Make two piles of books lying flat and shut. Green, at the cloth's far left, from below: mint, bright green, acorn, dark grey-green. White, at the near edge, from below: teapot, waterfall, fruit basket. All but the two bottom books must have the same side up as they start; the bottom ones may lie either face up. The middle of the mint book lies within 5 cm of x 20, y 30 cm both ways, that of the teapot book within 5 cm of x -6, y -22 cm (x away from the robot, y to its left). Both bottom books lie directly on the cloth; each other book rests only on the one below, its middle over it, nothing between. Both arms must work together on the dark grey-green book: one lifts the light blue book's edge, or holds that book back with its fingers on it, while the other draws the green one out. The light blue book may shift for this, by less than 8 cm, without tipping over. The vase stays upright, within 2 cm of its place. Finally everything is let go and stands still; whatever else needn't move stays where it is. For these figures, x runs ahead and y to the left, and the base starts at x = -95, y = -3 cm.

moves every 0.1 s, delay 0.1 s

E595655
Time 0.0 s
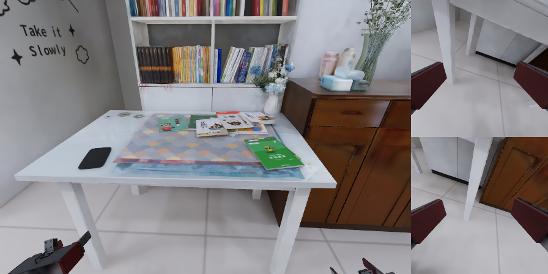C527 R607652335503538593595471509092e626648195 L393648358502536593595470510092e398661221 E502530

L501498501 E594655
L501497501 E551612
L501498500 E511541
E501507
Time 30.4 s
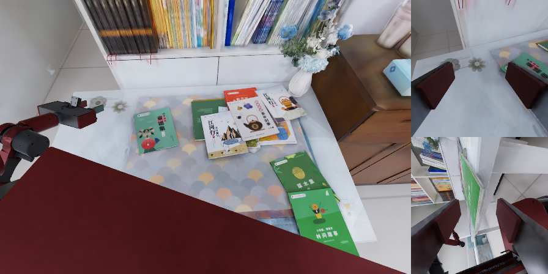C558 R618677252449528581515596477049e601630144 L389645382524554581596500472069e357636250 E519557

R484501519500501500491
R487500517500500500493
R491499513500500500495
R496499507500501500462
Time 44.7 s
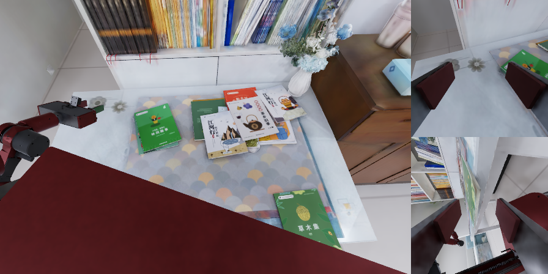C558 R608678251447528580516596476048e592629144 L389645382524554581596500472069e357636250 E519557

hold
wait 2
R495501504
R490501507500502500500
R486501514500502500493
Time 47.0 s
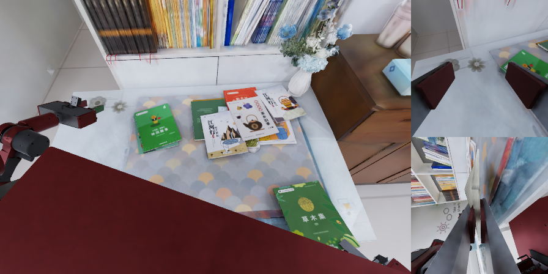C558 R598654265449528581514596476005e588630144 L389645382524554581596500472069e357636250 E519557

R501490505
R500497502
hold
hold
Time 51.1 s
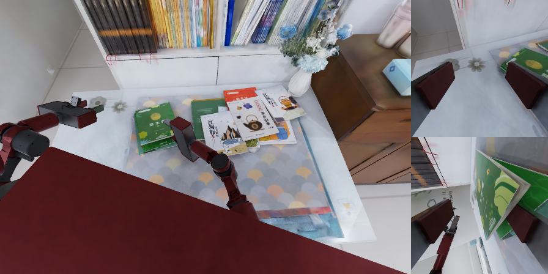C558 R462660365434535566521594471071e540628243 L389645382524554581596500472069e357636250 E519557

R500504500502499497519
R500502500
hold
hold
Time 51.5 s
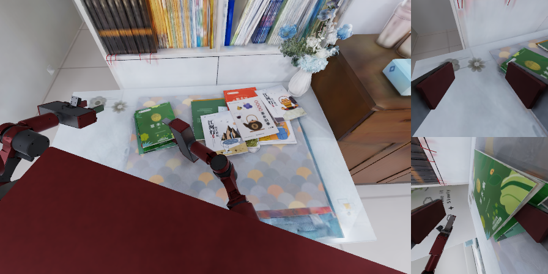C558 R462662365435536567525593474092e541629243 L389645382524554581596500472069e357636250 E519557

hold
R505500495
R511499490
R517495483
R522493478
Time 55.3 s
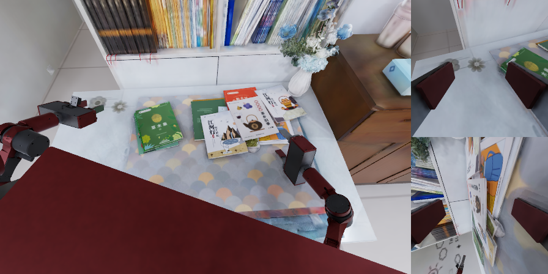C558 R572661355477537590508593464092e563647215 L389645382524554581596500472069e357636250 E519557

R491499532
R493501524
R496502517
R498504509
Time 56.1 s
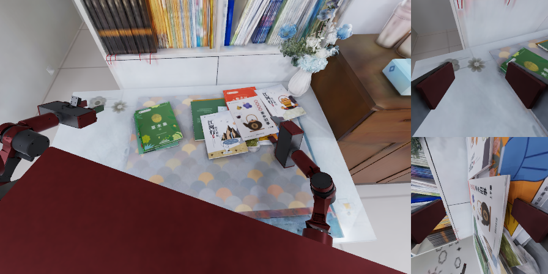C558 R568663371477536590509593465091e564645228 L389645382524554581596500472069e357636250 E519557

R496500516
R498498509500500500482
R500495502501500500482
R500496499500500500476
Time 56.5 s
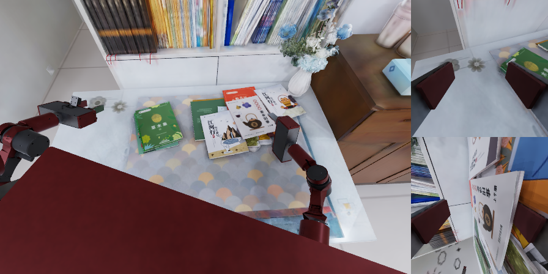C558 R566663375477536590509593465078e564644233 L389645382524554581596500472069e357636250 E519557

R500496499500500500480
R500496500500500500474
R500496500500500500479
R500495500500500500474
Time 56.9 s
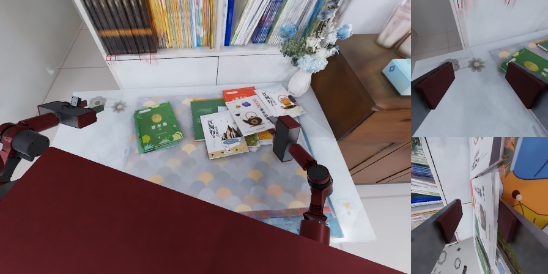C558 R566661375477536590509593465042e564644233 L389645382524554581596500472069e357636250 E519557

R500495499500500501479
R500495499500500501475
R500496500500500500479
R500498500
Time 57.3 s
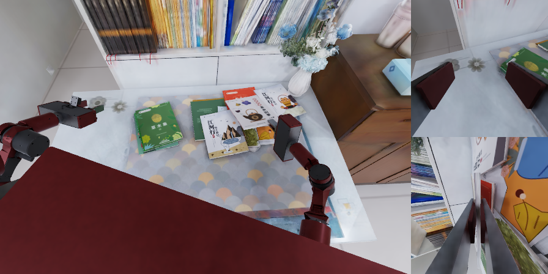C558 R566659375476536590509593465005e563643233 L389645382524554581596500472069e357636250 E519557

hold
R500495498
R500490497
R500483494
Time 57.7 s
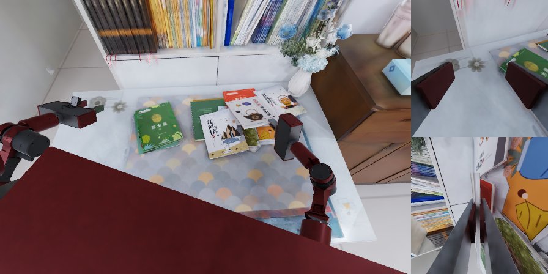C558 R566657375476536590509593466004e563643233 L389645382524554581596500472069e357636250 E519557

R501476492
R501479493
R500486496
R500494498
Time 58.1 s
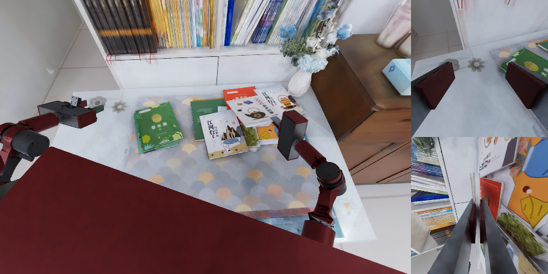C558 R566650372476536590510593465004e560642232 L389645382524554581596500472069e357636250 E519557

R500498500
hold
hold
hold
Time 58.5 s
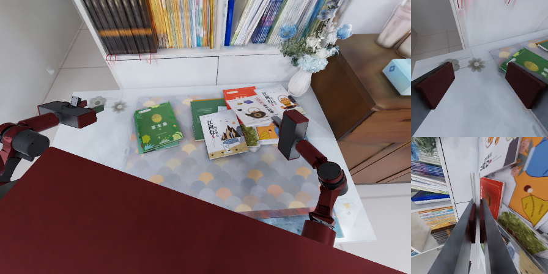C558 R566649371476537590510593465004e560642232 L389645382524554581596500472069e357636250 E519557

hold
R502500493
R505500486
R511503470501501500497
R516504457
R520506445501501500497
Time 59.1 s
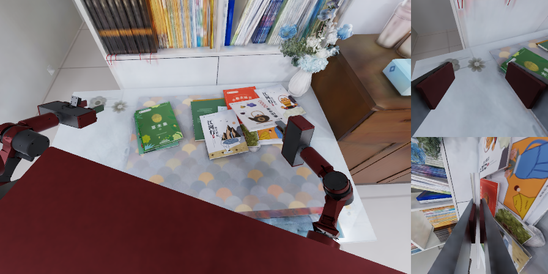C558 R569649362477535591509594466004e560644224 L389645382524554581596500472069e357636250 E519557

R523506438
R524508435501501501497
R524507435
R524507434502501500497
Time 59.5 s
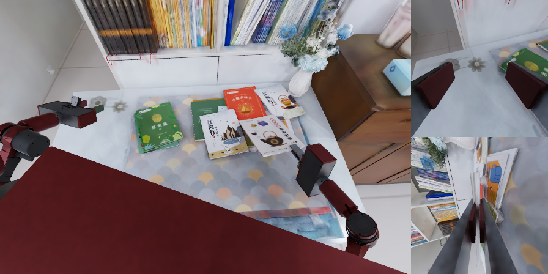C558 R579651337478533592508594468004e563647200 L389645382524554581596500472069e357636250 E519557

R524507435
R522507438501501501497
R522507441
R516510455
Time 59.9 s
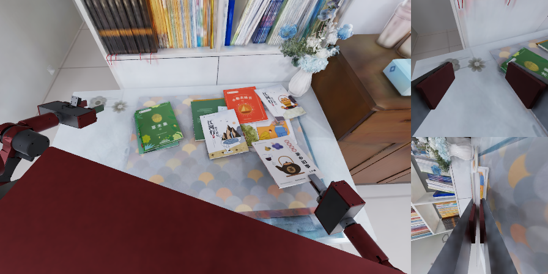C558 R589653310479530593507595470004e569643174 L389645382524554581596500472069e357636250 E519557

R511511469498501500497
R505512486495501499497
R501513499494500498497
R499509502497499499516
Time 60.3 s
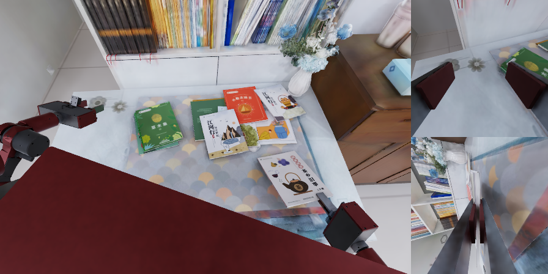C558 R593658300480535591507594466004e571639163 L389645382524554581596500472069e357636250 E519557

R500504501500500500516
R500504500500500500523
R500505500500500500518
R500506500500500500523
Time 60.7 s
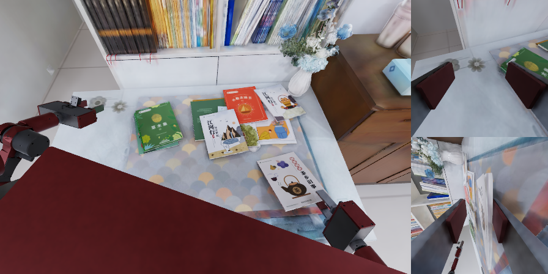C558 R594661300481536591508593464035e572640164 L389645382524554581596500472069e357636250 E519557

R499507500500500500518
R500507500500500500522
R500506500500500500518
R500505500500500500523
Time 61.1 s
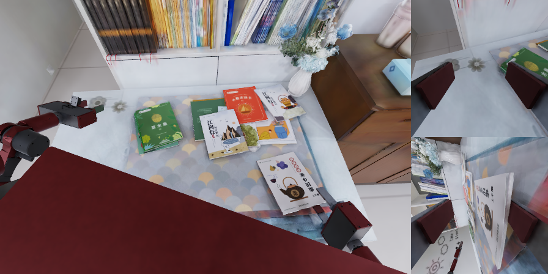C558 R594663300481536591508593465071e572640164 L389645382524554581596500472069e357636250 E519557

R500504500500500500519
R500502500
hold
hold
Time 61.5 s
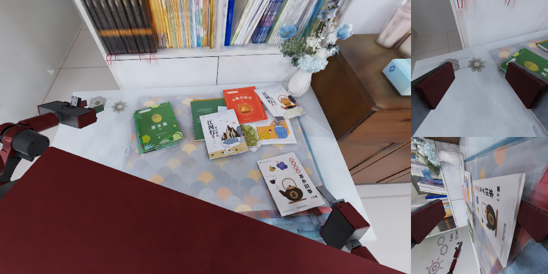C558 R594665300481536591507593464092e572640163 L389645382524554581596500472069e357636250 E519557

hold
R501500493
R503500486
R505497476
R506493469
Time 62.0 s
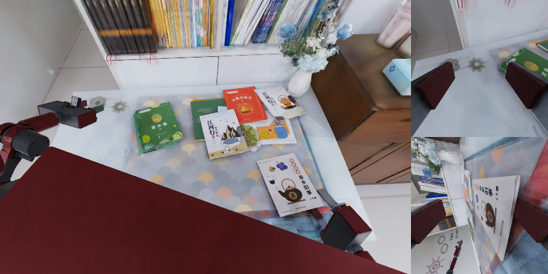C558 R594664296480536591507593465092e572638160 L389645382524554581596500472069e357636250 E519557

R504482474
R501472483
R489478497500498500500
R479488509500497500500
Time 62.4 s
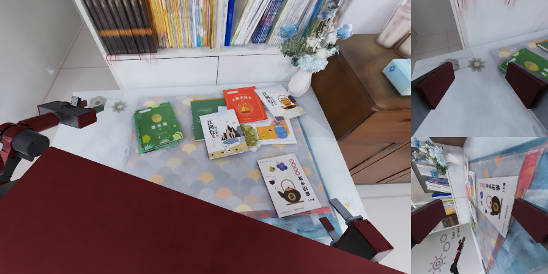C558 R595656287480536591507593465092e572633152 L389645382524554581596500472069e357636250 E519557

R464494524500495500500
R453499534500494500500
R448500539500494500500
R445500541500494500500
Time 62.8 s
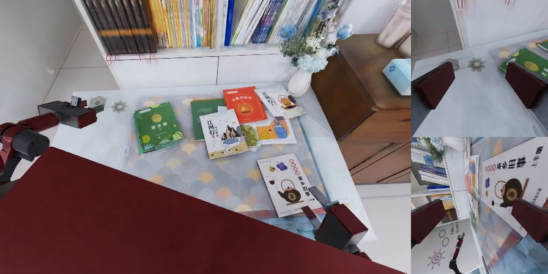C558 R579654298473536589510593465092e567637161 L389645382524554581596500472069e357636250 E519557

R446500541501494500500
R445500541501494500500
R451503538500494500500
R456505536500494500500
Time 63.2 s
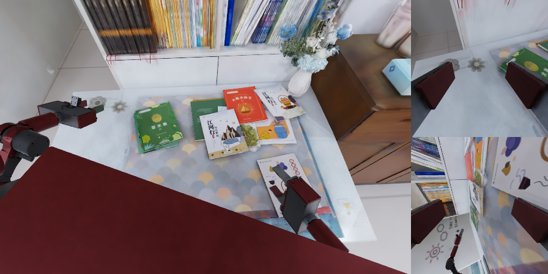C558 R555655315465536586513593466092e557640177 L389645382524554581596500472069e357636250 E519557

R469511533500497500500
R479518531
R486515525
R491509520
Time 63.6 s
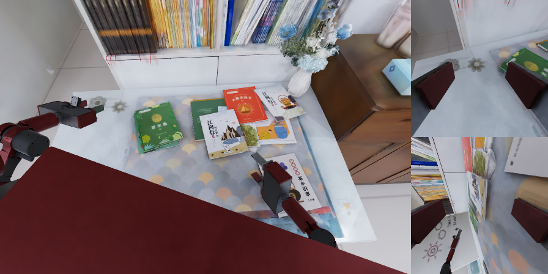C558 R543661328462536585514593467092e553642189 L389645382524554581596500472069e357636250 E519557

R493506516
R494503514
R497501507
R499500502
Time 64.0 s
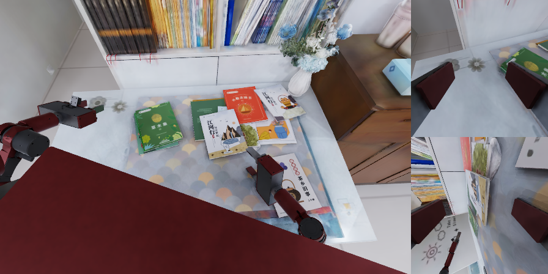C558 R541663334462536585514593467092e552642195 L389645382524554581596500472069e357636250 E519557

hold
hold
R497502507
R494503515
R491503522
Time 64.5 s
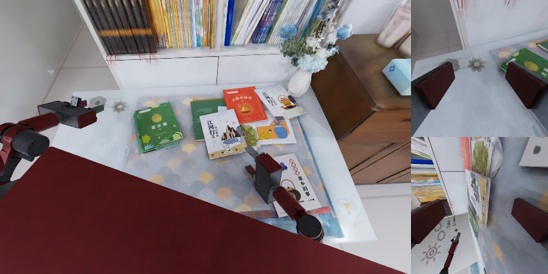C558 R540664337462536585514593466092e551642197 L389645382524554581596500472069e357636250 E519557

R489504526
R490503524
R492502520
R492500518
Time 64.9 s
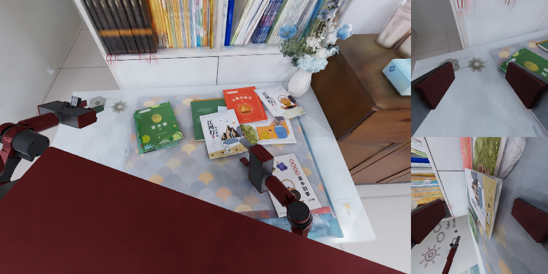C558 R536666346462536585514593467092e551642206 L389645382524554581596500472069e357636250 E519557

R492499518
R493499516
R494499514
R496497508500500500482
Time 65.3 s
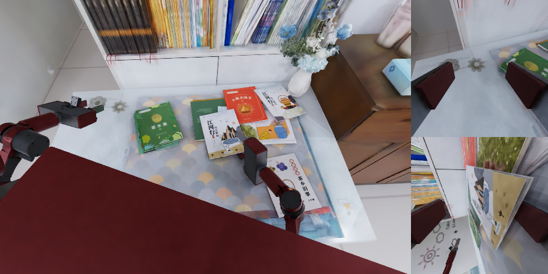C558 R532666353462536585514593467092e550642212 L389645382524554581596500472069e357636250 E519557

R499495502500500500482
R500496500500500500475
R500496500500500500479
R500495500500500500475
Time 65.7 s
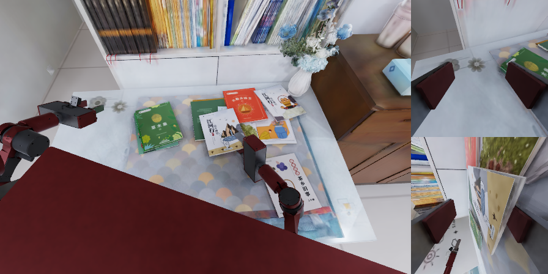C558 R531664355462536585515593467060e549641214 L389645382524554581596500472069e357636250 E519557

R500495499500500500480
R500495499500500500474
R500496500500500500479
R500496500500500500475
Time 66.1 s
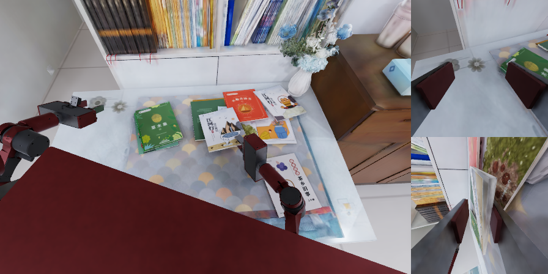C558 R531662354462536585515593467024e548641214 L389645382524554581596500472069e357636250 E519557

R500496500500500501479
R500497500500500501495
R500499500500500500495
R500495498
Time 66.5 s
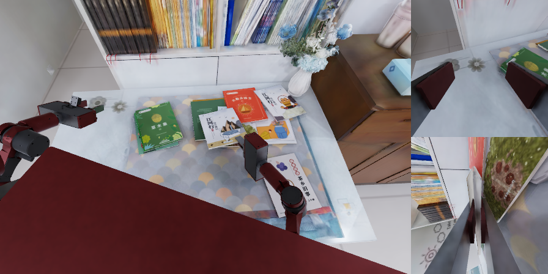C558 R532661354462535585514593468005e548641214 L389645382524554581596500472069e357636250 E519557

R500491497
R500483494
R501475491
R500480493
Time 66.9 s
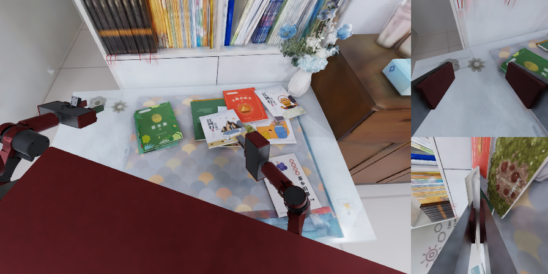C558 R532656352462536585515593467004e546639213 L389645382524554581596500472069e357636250 E519557

R499486496
R499493498
R500497500
hold
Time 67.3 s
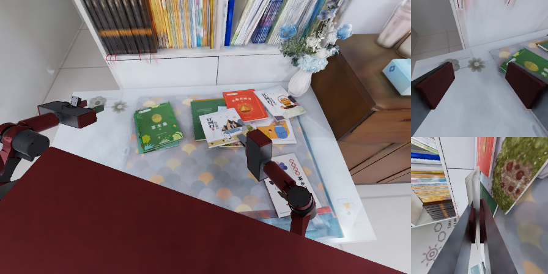C558 R532651351462536585515593467004e543638212 L389645382524554581596500472069e357636250 E519557

hold
R506500495
R512500490
R525501479500500501497
R537501470501500502497
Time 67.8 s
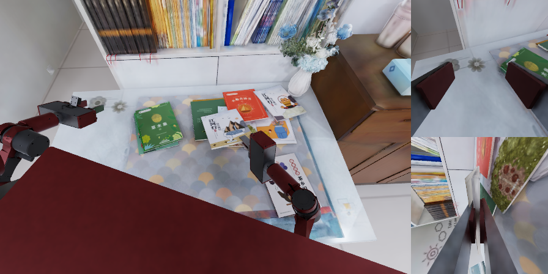C558 R535651347461536585515593467004e545639209 L389645382524554581596500472069e357636250 E519557

R546503462501499502497
R553502457501499502497
R556502455501499502497
R555503455
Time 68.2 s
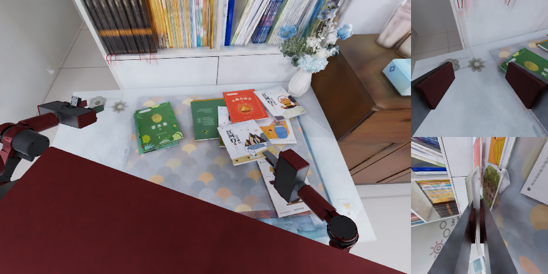C558 R556651331459533585511594469004e558645197 L389645382524554581596500472069e357636250 E519557

R555502455501499501497
R554502456501498502497
R551503457501499502497
R550502459501499502497
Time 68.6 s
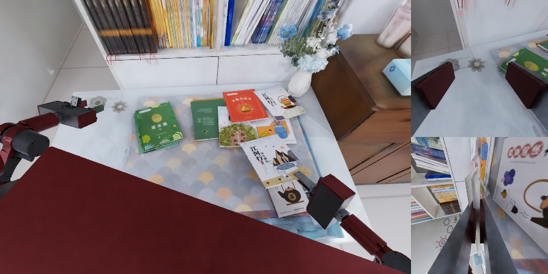C558 R579652313457530585509595471004e574647183 L389645382524554581596500472069e357636250 E519557

R538506469499499501497
R528509479497500500497
R513511491496500500497
R503513500495500499497
